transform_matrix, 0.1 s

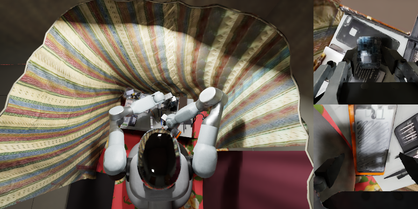R 258 -123 60, -5 -6 -100, 79 -62 0, 92. L 502 -151 50, 11 -46 -88, -97 -25 1, 44. Camera 65 4 1335, 32 0 -95, -2 -100 -1
right matrix: 0.617 0.785 -0.048 0.258 0.783 -0.619 -0.060 -0.123 -0.077 -0.001 -0.997 0.060; gripper: 0.092
left matrix: 0.227 -0.967 0.113 0.502 -0.849 -0.253 -0.464 -0.151 0.477 0.009 -0.879 0.050; gripper: 0.044

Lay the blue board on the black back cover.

right matrix: 0.617 0.786 -0.048 0.258 0.783 -0.619 -0.061 -0.124 -0.077 0.000 -0.997 0.060
left matrix: 0.223 -0.968 0.117 0.498 -0.852 -0.252 -0.458 -0.166 0.473 0.003 -0.881 0.040; gripper: 0.031
